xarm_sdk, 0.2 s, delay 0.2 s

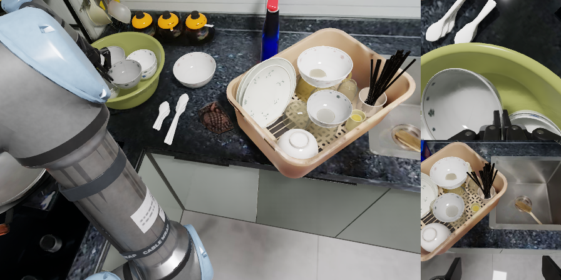R 369 -307 428, 50 2 -87, 3 -100 0, 88. L 586 520 139, 17 -20 -96, -70 66 -27, 5. Camera 52 -4 761, 49 21 -85, 21 -97 -12
right.set_servo_cartesian([369.2, -307.2, 427.9, -180.0, -29.8, 1.8])
right.set_gripper_position(850)
left.set_servo_cartesian([585.9, 520.2, 139.1, -164.6, -1.6, -133.7])
left.set_gripper_position(53)

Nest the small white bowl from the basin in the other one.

left.set_servo_cartesian([582.4, 494.5, 180.2, -164.3, -1.2, -131.8])
left.set_gripper_position(3)
